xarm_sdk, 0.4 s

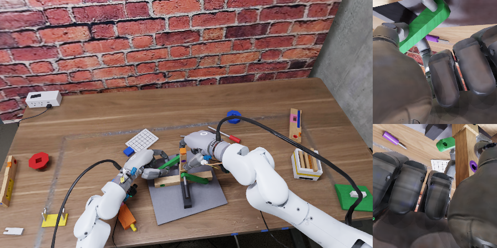R 490 2 155, 3 26 -97, -100 1 -3, 31, tips -58 -145 231, -55 -184 231, -26 -147 132, -5 -150 127, 11 -158 120. L 546 55 49, 4 -67 -74, 100 4 2, 10, tips -67 158 213, -67 176 214, -34 149 119, -14 153 120, 4 157 115. Camera 41 66 873, 64 -10 -76, -15 -99 0
right.set_servo_cartesian([489.5, 1.8, 155.5, -178.3, 14.8, -90.4])
right.set_gripper_position(284)
right.move_thumb(-58.2, -144.9, 230.6)
right.move_index(-54.9, -183.5, 230.6)
right.move_middle(-26.2, -147.2, 132.5)
right.move_ring(-5.1, -149.9, 127.0)
right.move_little(11.4, -158.2, 120.4)
left.set_servo_cartesian([546.2, 54.9, 48.6, 178.2, 42.3, 91.2])
left.set_gripper_position(89)
left.move_thumb(-67.2, 158.4, 212.8)
left.move_index(-67.3, 175.9, 213.6)
left.move_middle(-33.8, 149.3, 119.4)
left.move_ring(-14.3, 153.1, 119.5)
left.move_little(3.8, 157.1, 114.7)

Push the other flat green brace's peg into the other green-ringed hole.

right.set_servo_cartesian([489.4, 1.9, 155.4, -178.3, 14.8, -90.4])
right.set_gripper_position(306)
right.move_thumb(-58.1, -145.1, 230.6)
right.move_index(-54.7, -183.1, 230.5)
right.move_ring(-5.1, -149.9, 127.1)
left.set_servo_cartesian([537.2, 52.2, 48.3, 178.1, 42.4, 91.2])
left.set_gripper_position(0)
left.move_middle(-33.8, 149.2, 119.5)
left.move_little(3.8, 157.2, 114.6)
